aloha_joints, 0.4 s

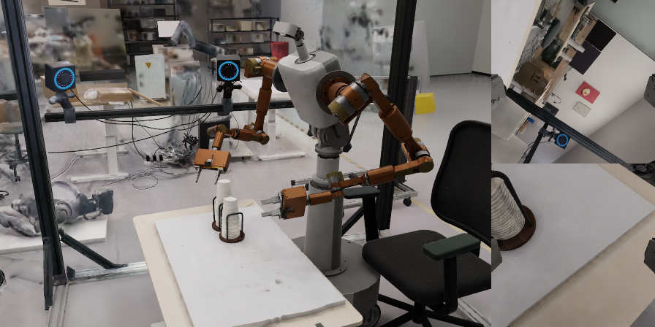R joints 115 -81 -90 -110 40 66 -30, 376 -172 175, 46 59 -66, 78 -62 -1, 84. L joints 108 110 -72 -112 -29 -14 -76, 274 288 224, 97 -20 -13, 22 53 82, 84. Camera 874 1743 976, -32 -88 -34, -94 34 0
[1.883, 1.925, -1.257, -1.956, -0.513, -0.246, -1.323, 1.00, 2.009, -1.417, -1.569, -1.911, 0.699, 1.160, -0.528, 1.00]

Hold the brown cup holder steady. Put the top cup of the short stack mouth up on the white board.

[1.855, 2.016, -1.060, -1.859, -0.887, -0.451, -1.345, 1.00, 2.100, -1.317, -1.690, -1.706, 1.068, 1.085, -0.881, 1.00]
